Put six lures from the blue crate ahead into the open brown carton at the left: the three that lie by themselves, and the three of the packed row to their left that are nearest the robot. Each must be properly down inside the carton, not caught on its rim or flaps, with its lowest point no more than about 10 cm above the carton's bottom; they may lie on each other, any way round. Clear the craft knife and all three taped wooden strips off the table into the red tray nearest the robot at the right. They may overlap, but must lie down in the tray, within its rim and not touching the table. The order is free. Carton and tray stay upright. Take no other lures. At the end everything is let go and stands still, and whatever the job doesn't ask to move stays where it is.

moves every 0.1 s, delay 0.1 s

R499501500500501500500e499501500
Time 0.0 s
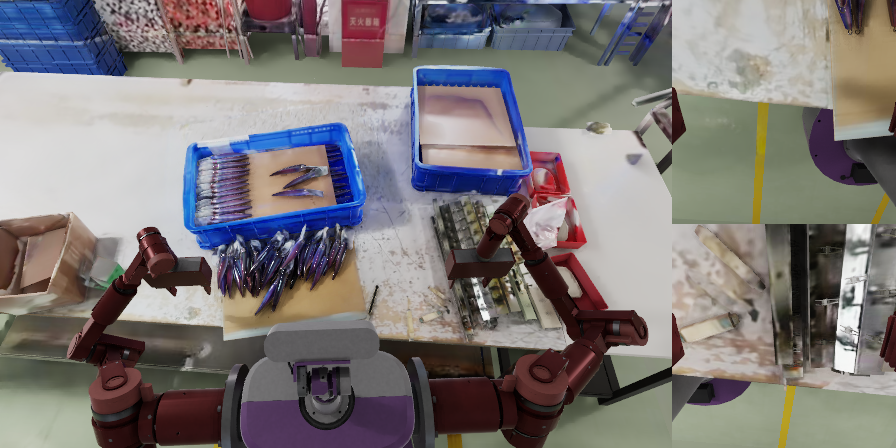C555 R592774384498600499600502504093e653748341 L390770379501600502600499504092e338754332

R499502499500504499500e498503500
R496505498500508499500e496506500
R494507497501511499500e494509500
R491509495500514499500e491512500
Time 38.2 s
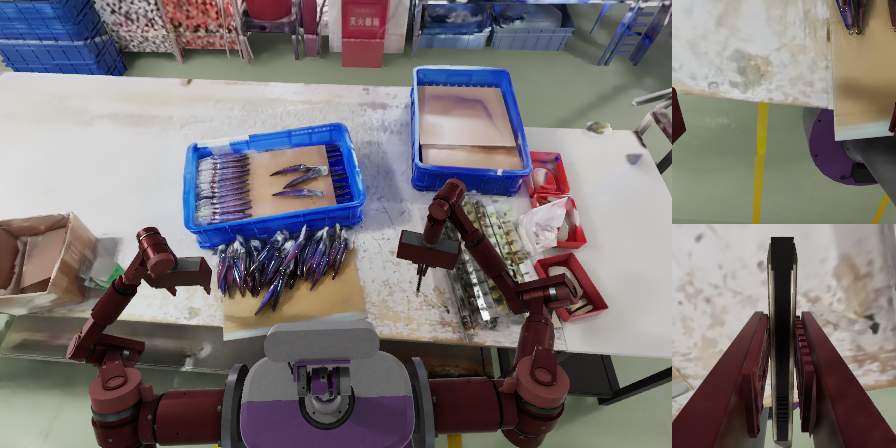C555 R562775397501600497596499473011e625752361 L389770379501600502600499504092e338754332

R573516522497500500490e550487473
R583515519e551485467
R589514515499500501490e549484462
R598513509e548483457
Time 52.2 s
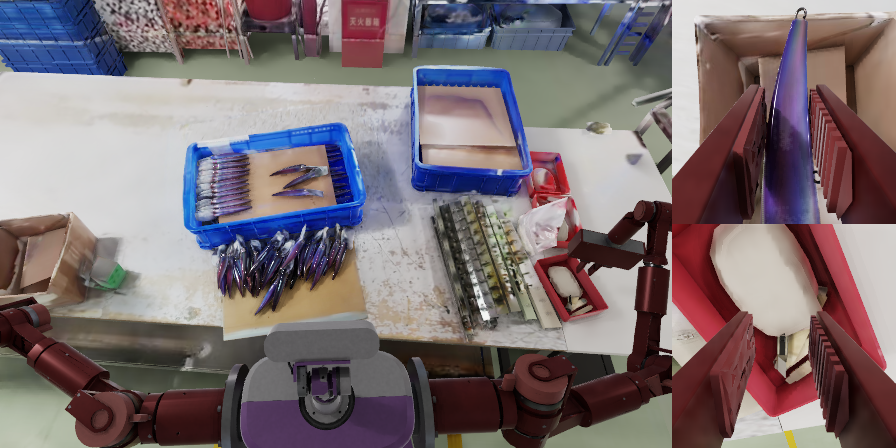C555 R682776396501600500596499471024e673735312 L246735414494588547599500512018e314703324

hold
L500507503e500503500
L501527512e500511500
L504554521500501501490e500521498
L507576523e500530494
L507592516499499500490e500535491
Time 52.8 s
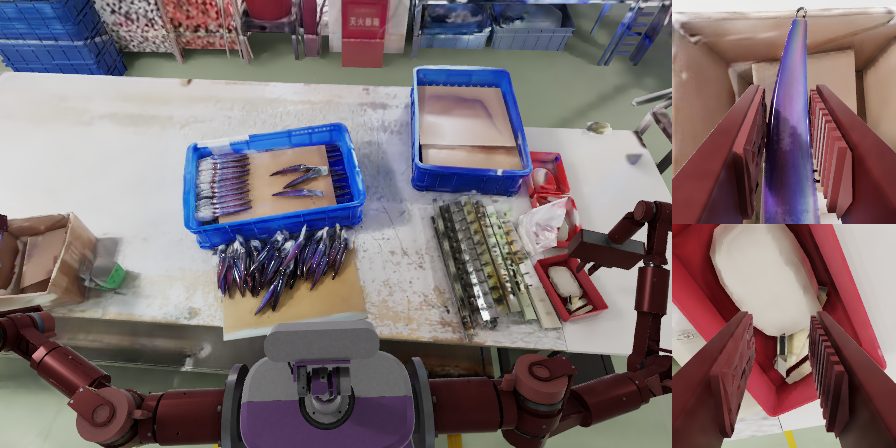C555 R682776396501600500596499471024e673735312 L247750421493587549599501511018e314708324

L508595509e499535488
L508590500499498499490e499530486
L507575494499497499490e500524487
L504545493e499515491
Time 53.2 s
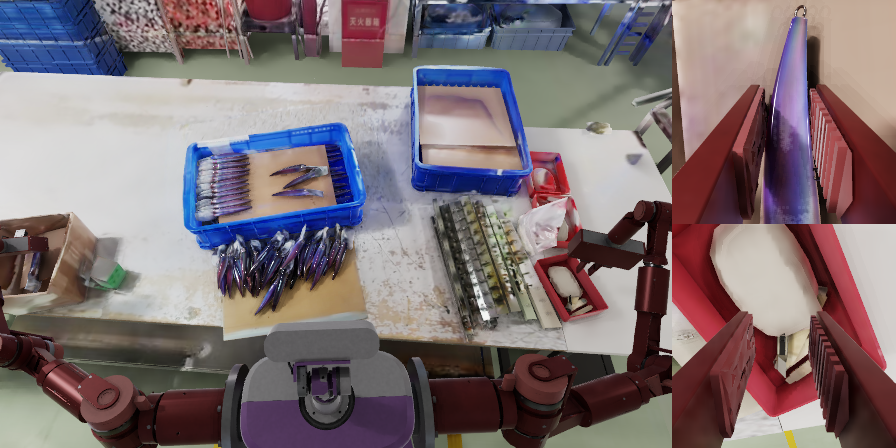C555 R682776396501600500596499471024e673735312 L249783426493587549599501513018e315720321

L502519496e500506496
L500504499
hold
hold
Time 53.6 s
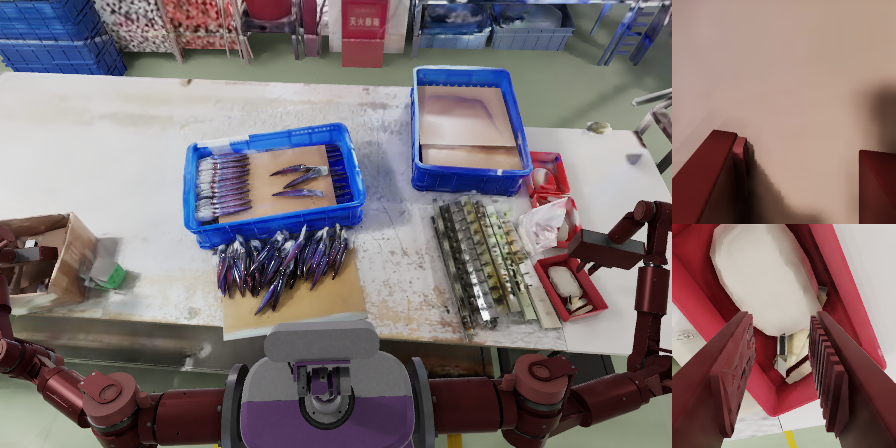C555 R682776396501600500596499471024e673735312 L250796424492588547599501515018e315724318

hold
L501503500
L501506500
L500507500
L500507500
L500504499500500500515
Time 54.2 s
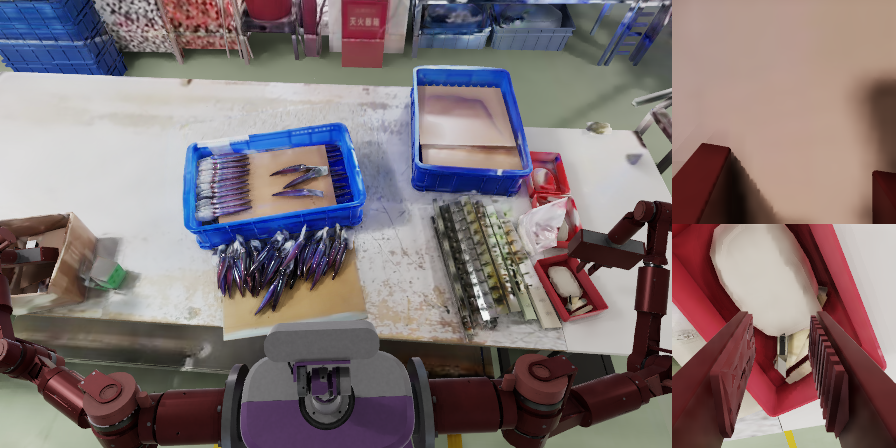C555 R682776396501600500596499471024e673735312 L250797424492588548599501515018e315724318

L500502499500500500515
L500501500500500500507
hold
hold
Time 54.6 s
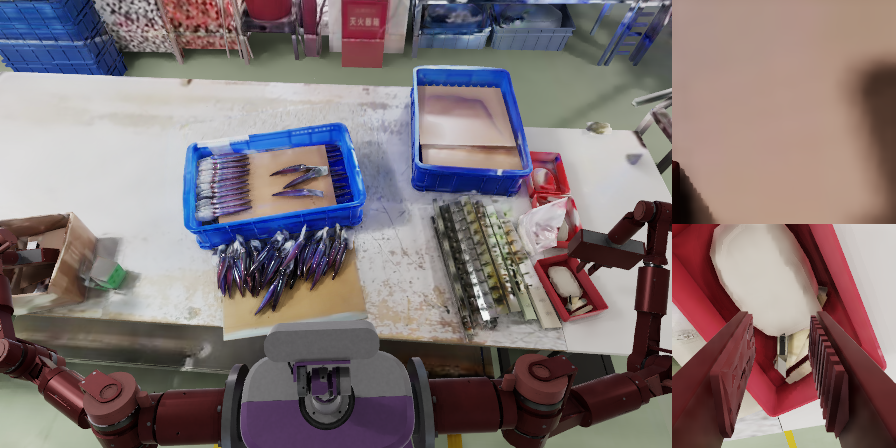C555 R682776396501600500596499471024e673735312 L250798424492588548599501515033e315725318

hold
L500493500
L500486500
L500473500
